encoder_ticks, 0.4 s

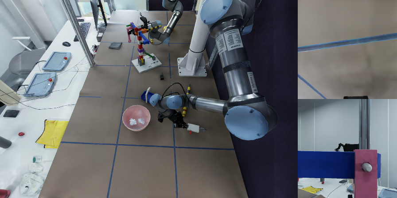R joints 28 -62 80 8 51 23, 596 -132 281, 87 49 1, 49 -87 1, 17. L joints -40 -71 -110 -78 -140 -17, 147 663 67, -67 20 -72, -20 -98 -8, 24. Camera 360 1117 1016, 3 -58 -82, -100 -4 -2
2367,1346,2962,2137,2631,2305,17,1592,1241,798,1161,456,1854,24

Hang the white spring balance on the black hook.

2367,1346,2962,2137,2631,2305,18,1612,1073,744,1370,616,1652,0
